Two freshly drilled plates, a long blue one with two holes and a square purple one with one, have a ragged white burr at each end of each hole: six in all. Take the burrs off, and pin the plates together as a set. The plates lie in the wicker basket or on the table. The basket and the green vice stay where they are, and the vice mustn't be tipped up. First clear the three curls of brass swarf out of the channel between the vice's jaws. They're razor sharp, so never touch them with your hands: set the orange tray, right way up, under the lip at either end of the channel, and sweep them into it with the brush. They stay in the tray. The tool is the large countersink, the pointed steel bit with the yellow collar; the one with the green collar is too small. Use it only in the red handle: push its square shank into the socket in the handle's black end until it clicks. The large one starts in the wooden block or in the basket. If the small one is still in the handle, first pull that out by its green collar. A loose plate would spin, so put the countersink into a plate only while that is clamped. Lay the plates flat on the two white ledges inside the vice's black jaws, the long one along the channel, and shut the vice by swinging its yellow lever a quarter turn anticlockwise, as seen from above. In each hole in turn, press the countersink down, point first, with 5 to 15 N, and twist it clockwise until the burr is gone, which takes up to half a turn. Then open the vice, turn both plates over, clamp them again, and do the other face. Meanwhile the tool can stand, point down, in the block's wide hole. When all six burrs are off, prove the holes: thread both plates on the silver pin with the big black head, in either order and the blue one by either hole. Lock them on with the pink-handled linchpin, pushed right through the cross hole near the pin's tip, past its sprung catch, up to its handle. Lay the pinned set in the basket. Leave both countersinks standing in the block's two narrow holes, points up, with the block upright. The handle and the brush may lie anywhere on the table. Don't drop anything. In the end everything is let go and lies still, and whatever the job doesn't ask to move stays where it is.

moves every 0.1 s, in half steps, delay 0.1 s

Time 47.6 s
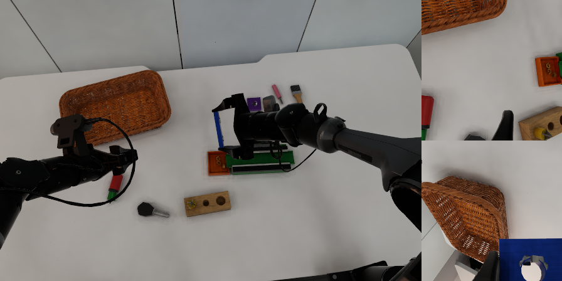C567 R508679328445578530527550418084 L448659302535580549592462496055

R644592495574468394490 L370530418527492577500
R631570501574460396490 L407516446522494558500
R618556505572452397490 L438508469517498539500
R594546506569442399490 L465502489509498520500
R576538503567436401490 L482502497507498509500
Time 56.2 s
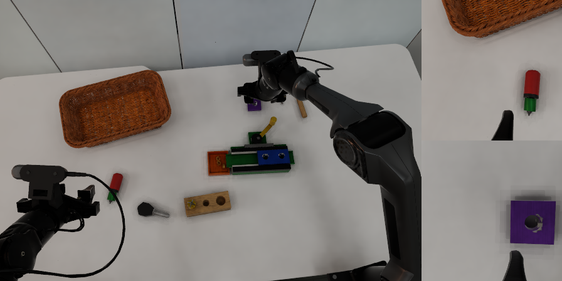C567 R533697363499598521600500505056 L430663290503579561600499496055

R500496502
R500496502
R500496502
R500496502
R500496502
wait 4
R495506503
R493514507
R486532512
R482556514498502500500
R486568510
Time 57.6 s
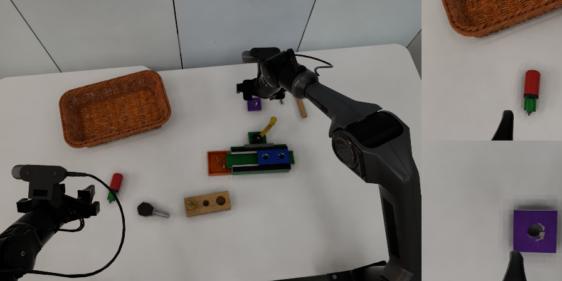C567 R532697365498597523600501504056 L430663290503579561600499496055

R491570509
R493562509
R494554511
R497540510
R497530506
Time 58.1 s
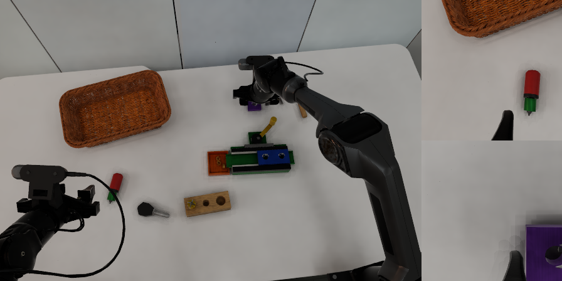C567 R531709367499598521600500503056 L430663290503579561600499496055

R497520504
R497516504
R497514504
R498514502
R498514502
R498514502
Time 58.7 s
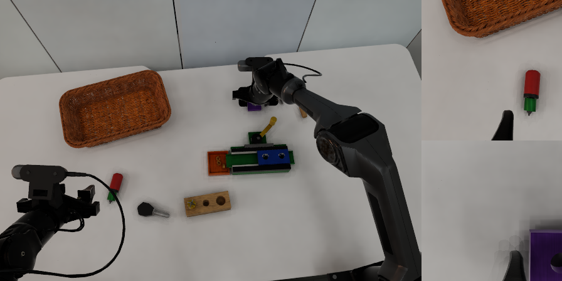C567 R531710367499598521600500503056 L430663290503579561600499496055

R498512500500498500460
R500506500500500500460
R500502502500500500460
R500500502500500500461
R500500500500500500461
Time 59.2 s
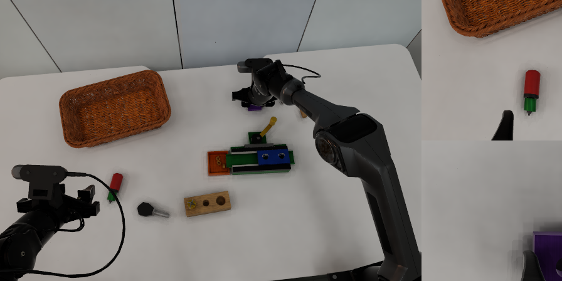C567 R530711367499598521600501503040 L430663290503579561600499496055

R500500498500500500461
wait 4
R500496498
R500490498
R498466498502498500490
R497444495
R487422476507502497490
R478412454511504494490
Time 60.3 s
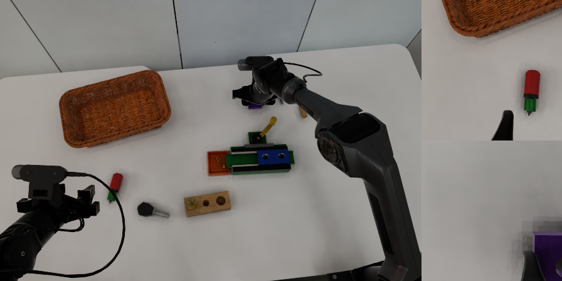C567 R531705367499597523600501503040 L430663290503579561600499496055

R461426409517506492490
R445444381523504493490
R440472356522500499490
R444492342521496505490
R458510344515492510490
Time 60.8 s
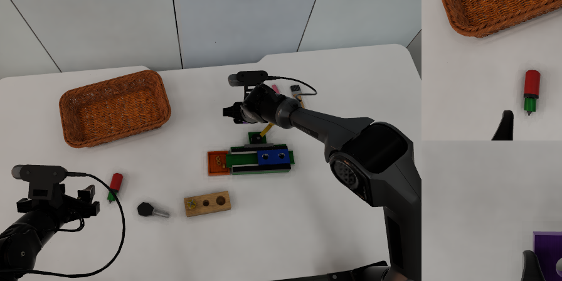C567 R523696343505594535600495501040 L430663290503579561600499496055

R467518350508488513490
R479514396503490510490
R486506433501494508490
R490498470501498506490
R496494489
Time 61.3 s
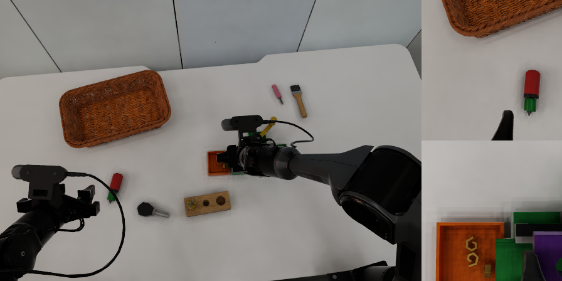C567 R519699323498593537600499507040 L430663290503579561600499496055

R497494495
R497494495
R497494495
R497494495
R498496498
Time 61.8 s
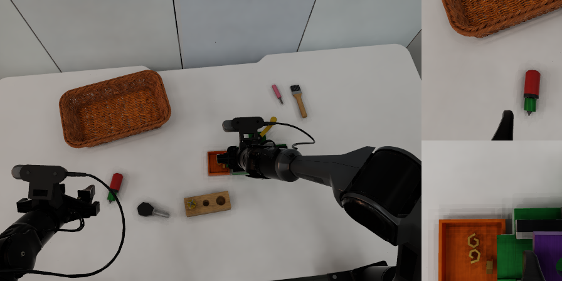C567 R519699322497592538600501506040 L430663290503579561600499496055

hold
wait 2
R500502500
R500506498502498498490
R500514498504498501490
R500522498
